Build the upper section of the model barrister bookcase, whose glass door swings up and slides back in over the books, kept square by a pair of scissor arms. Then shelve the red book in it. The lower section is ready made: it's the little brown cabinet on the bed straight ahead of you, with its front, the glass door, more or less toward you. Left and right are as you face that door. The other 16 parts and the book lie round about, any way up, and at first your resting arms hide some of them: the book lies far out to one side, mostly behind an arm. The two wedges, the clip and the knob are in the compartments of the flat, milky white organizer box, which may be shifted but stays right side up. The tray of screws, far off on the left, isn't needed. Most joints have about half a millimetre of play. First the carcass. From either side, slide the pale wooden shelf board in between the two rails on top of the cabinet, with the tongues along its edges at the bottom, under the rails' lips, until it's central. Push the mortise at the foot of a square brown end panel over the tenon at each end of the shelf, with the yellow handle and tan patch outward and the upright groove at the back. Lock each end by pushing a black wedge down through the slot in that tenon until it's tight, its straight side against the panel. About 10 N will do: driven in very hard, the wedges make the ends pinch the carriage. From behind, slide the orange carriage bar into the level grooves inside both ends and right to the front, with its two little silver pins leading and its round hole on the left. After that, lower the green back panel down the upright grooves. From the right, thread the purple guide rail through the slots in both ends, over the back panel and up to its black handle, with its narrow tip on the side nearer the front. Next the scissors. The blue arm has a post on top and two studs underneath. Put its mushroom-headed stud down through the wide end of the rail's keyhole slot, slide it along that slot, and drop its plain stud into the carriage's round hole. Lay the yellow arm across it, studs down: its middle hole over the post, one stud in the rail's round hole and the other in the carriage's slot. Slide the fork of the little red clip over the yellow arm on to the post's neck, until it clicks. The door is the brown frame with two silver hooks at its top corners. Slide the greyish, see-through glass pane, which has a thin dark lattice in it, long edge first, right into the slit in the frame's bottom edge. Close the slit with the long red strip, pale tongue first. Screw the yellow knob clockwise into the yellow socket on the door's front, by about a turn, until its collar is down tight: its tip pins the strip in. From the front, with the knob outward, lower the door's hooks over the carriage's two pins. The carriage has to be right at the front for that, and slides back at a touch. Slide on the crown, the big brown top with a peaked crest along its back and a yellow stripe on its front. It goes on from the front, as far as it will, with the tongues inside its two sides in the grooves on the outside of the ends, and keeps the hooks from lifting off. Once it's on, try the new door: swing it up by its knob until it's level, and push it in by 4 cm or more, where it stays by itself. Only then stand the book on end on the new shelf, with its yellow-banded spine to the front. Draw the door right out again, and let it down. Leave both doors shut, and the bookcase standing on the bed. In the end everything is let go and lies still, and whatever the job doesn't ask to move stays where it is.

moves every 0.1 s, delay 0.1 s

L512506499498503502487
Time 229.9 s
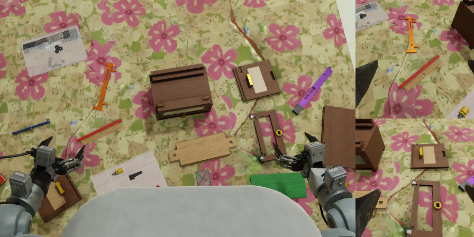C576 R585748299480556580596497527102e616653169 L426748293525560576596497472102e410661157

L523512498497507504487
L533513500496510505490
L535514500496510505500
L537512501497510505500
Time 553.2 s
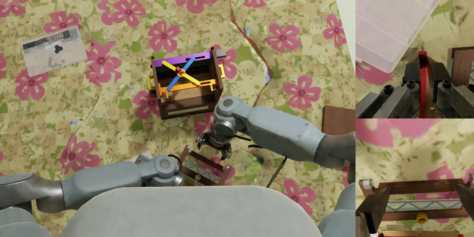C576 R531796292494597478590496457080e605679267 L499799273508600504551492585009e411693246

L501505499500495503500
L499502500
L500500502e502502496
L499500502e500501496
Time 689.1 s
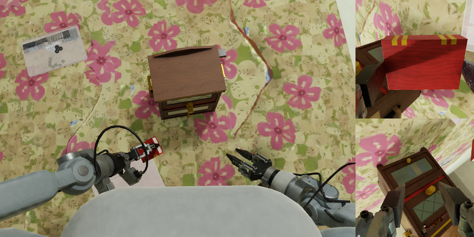C576 R545766289429550550429448453044e638654219 L478775293553576538428564474080e376662232

L529498505498495494490
L538496505498494492490
L524498503499496495490
L523499503498497495490
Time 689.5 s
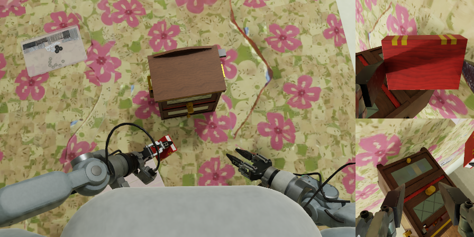C576 R545766289429550550429448453044e638654219 L489774294557572539435569468080e381669232

L529499505498495494490
L538497506498495492490
L524498503498497495490
Re499501494 L522498504498496495490
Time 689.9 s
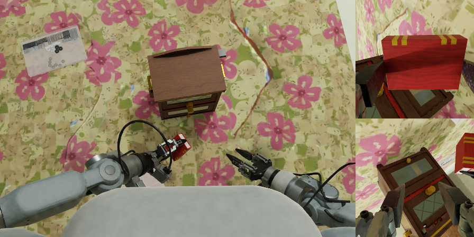C576 R545766289429550550429448453044e637654219 L501774295561568540443573462080e386676232

Re499501494 L529499505498495494490
L539497503497495492490
L523498503498497495490e515516494
L522499504499497495490e516515493
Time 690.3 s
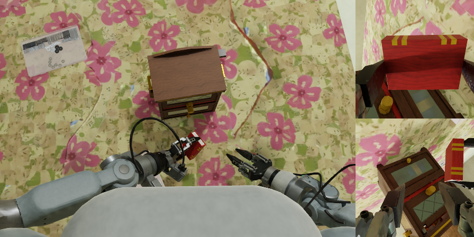C576 R545766289429550550429448453044e637654217 L513773296565564542452576457080e393683233

L529500504498496494490
L536497502497496492490
L523499503498497495490
L517501503498497496490
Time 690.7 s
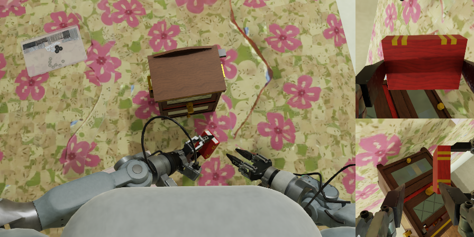C576 R545766289429550550429448453044e637654217 L525773297568560543461579453080e400689231

L517500502498497496490
L517498500498498496490
L514499501499498497490
L511499502499498497490
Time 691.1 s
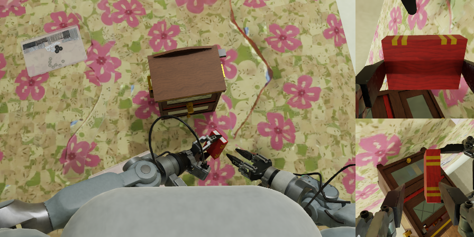C576 R545766289429550550429448453044e637654217 L532773297570557543466579449080e405693231

L509500501
L507500501500499498490
L508499501
L508500500499499499490
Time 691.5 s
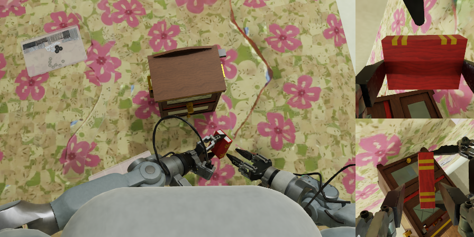C576 R545766289429550550429448453044e637654217 L535773297571555544470580448080e407694231

L508499501499499498490
Re499501495 L505500501
Re499501495 L502500501
hold
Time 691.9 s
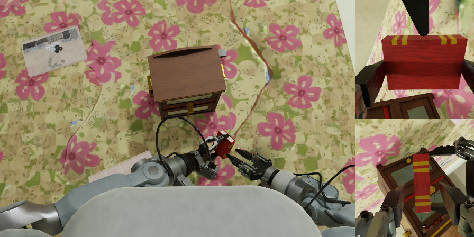C576 R545766289429550550429448453044e637655217 L538773297571555544471580447080e409695230

L501499502
L501499502
L501499502
L501498502
L501499502
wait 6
R494504504
R490508508
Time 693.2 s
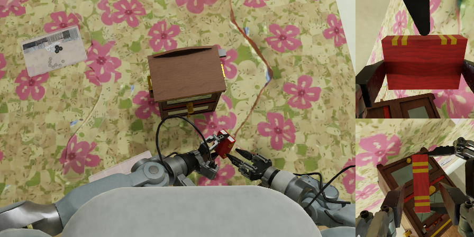C576 R545766289429550550429447453044e637655216 L538773297571554544472580447080e409696230

R491508511
R495507510
R496506508
R496505507
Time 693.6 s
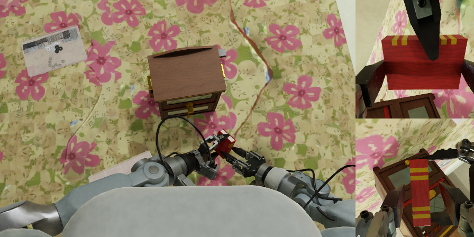C576 R541769292429550550430447452044e634660216 L538773297571554544472580447080e409696230

R497505506
R497505505
R497505505
R497505506
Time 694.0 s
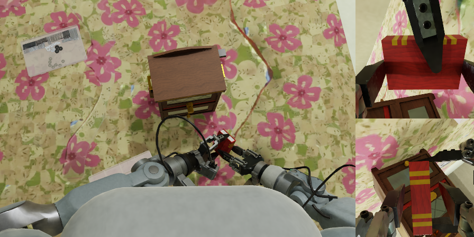C576 R539770293429550550430447452044e633663216 L538773297571554544472580447080e409696230

R499503505
R501502503
R501501501
R501501501501501499460
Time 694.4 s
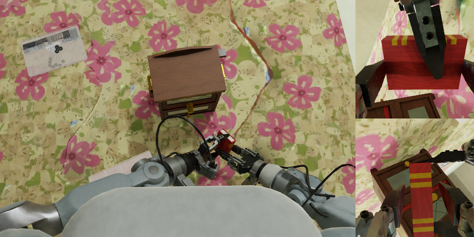C576 R538771294429550550430447452044e632664216 L538773297571554544472580447080e409696230

R501501502501501499460
R500501500500501500467
R499500500500500500480
R499500500500500500480
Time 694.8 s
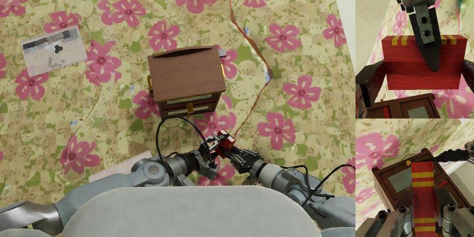C576 R538771295430550551429448452021e632664216 L538773297572554544472580447080e409696230

R499500500500500500480
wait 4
L500499499500500500514
L500499499500500500514
L500500499500500500512
R502500501
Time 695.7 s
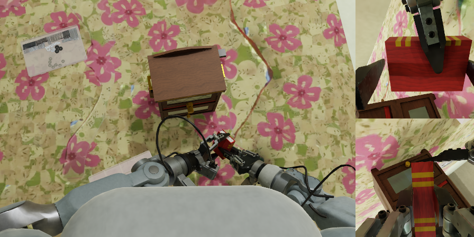C576 R538771294429550550429448452021e632664216 L538772297572554544472580447090e409696230

R502500501
R502500501
R501500501
L490495494
L481488489
L473483488503499500460
